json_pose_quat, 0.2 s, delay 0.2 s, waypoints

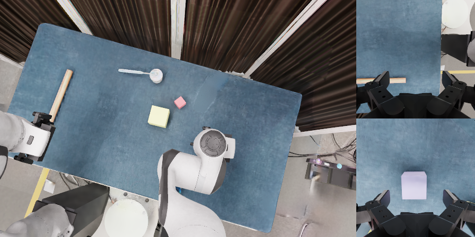R 460 -230 93, 1 -1 -100, -98 -19 0, 85. L 326 248 301, -4 1 -100, -100 1 4, 85. Camera 403 -150 1107, 13 4 -99, 30 -95 0
{"right": {"position": [0.460, -0.230, 0.093], "rotation": [0.002, 0.772, -0.635, 0.006], "gripper": 0.085}, "left": {"position": [0.326, 0.248, 0.301], "rotation": [0.010, 0.705, -0.709, -0.015], "gripper": 0.085}}

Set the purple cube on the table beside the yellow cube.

{"right": {"position": [0.461, -0.230, 0.089], "rotation": [0.000, 0.773, -0.634, 0.003]}}
